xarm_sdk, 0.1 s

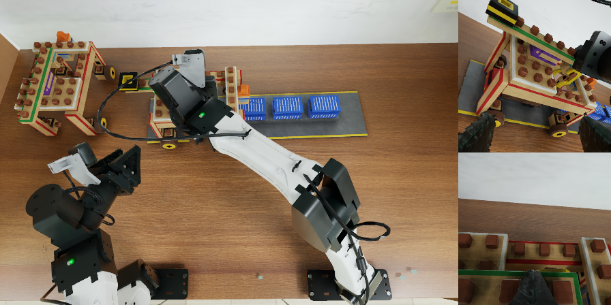R 478 119 214, 88 0 -48, 3 -100 6, 0. L 272 264 236, 93 -27 -25, -9 -83 55, 60. Camera 60 36 785, 36 1 -93, 0 -100 -1
right.set_servo_cartesian([477.8, 119.0, 213.8, 172.7, -61.2, 8.0])
right.set_gripper_position(0)
left.set_servo_cartesian([272.2, 264.3, 235.7, 114.3, -52.7, 54.4])
left.set_gripper_position(539)

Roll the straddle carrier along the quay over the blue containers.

right.set_servo_cartesian([476.9, 96.4, 208.0, 170.3, -59.6, 10.8])
left.set_servo_cartesian([272.3, 264.6, 235.9, 114.3, -52.7, 54.3])
left.set_gripper_position(545)
